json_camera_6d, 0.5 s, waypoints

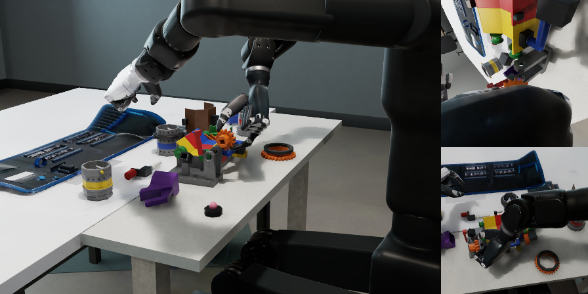R 12 -20 1256, -79 61 -8, 61 79 0, 44, tips -33 82 169, -36 145 179, -33 94 115, -52 95 113, -70 99 108. L -170 -102 1277, 27 44 85, -91 -17 38, 36, tips 3 87 165, 5 145 178, 14 99 111, 32 102 111, 50 107 111. Camera 466, 0 -95 -30
{"right": {"position": [0.012, -0.020, 1.256], "rotation": [-0.061, 0.047, 0.997, 0.609, 0.793, 0.000], "gripper": 0.044, "thumb": [-0.033, 0.082, 0.169], "index": [-0.036, 0.145, 0.179], "middle": [-0.033, 0.094, 0.115], "ring": [-0.052, 0.095, 0.113], "little": [-0.070, 0.099, 0.108]}, "left": {"position": [-0.170, -0.102, 1.277], "rotation": [-0.313, 0.879, -0.359, -0.911, -0.171, 0.375], "gripper": 0.036, "thumb": [0.003, 0.087, 0.165], "index": [0.005, 0.145, 0.178], "middle": [0.014, 0.099, 0.111], "ring": [0.032, 0.102, 0.111], "little": [0.050, 0.107, 0.111]}}

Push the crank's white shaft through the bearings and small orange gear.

{"right": {"position": [0.012, -0.020, 1.256], "rotation": [-0.061, 0.047, 0.997, 0.609, 0.793, 0.000], "gripper": 0.000, "thumb": [-0.033, 0.082, 0.169], "index": [-0.036, 0.145, 0.179], "middle": [-0.033, 0.094, 0.115], "ring": [-0.052, 0.095, 0.113], "little": [-0.070, 0.099, 0.108]}, "left": {"position": [-0.181, 0.024, 1.302], "rotation": [-0.448, 0.653, -0.611, -0.875, -0.179, 0.450], "gripper": 0.032, "thumb": [0.003, 0.087, 0.165], "index": [0.005, 0.145, 0.178], "middle": [0.014, 0.099, 0.111], "ring": [0.032, 0.102, 0.111], "little": [0.050, 0.107, 0.111]}}
